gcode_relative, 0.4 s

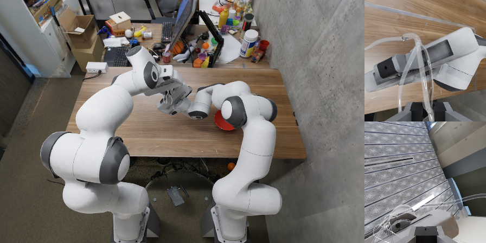R 520 85 331, -1 65 76, -37 70 -60, 0. L 479 60 367, 1 -43 -90, 0 -90 43, 10. Camera -185 -1 1176, 53 -1 -85, 0 -100 1

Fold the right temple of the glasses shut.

T1 G91 G1 X37.8 Y3.8 Z-19.3 A-0.6 B-5.6 C-6.3 S0.0
T2 G91 G1 X-0.1 Y0.0 Z-0.3 A0.0 B0.0 C0.0 S0.0
